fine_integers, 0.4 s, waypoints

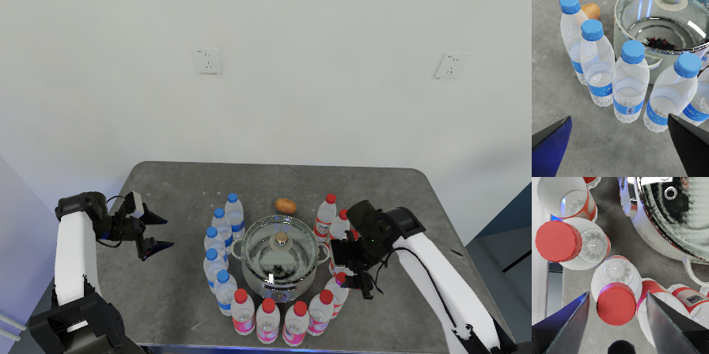R 225 -156 228, -3 26 -96, 100 7 -1, 43. L 305 312 257, 37 -67 -65, -87 -49 1, 76. Camera -89 26 890, 70 3 -71, 6 -100 1
22546,-15605,22751,-19992,-21345,-2543,4323,30488,31217,25708,21718,-12653,10003,7580

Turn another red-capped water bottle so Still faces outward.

23656,-16422,25025,-21104,-20456,-2743,4986,25612,20942,25517,19329,-16909,6839,5402
